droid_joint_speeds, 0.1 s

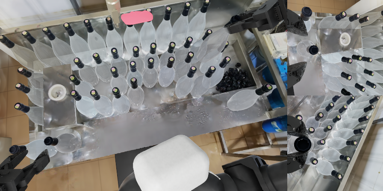R joints 14 -136 -31 -79 -98 58 46, 532 -329 402, 45 35 -82, 59 -81 -2, 31. L joints -75 142 -27 -129 147 81 8, 208 393 338, 56 -8 -83, -12 -99 1, 60. Camera 157 47 944, 29 -5 -96, -16 -99 0

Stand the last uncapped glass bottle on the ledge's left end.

[-0.07, -0.30, -0.05, 0.37, 0.16, 0.02, 0.61, 1.00, 0.00, 0.00, 0.00, 0.00, 0.00, 0.00, 0.00, 0.36]
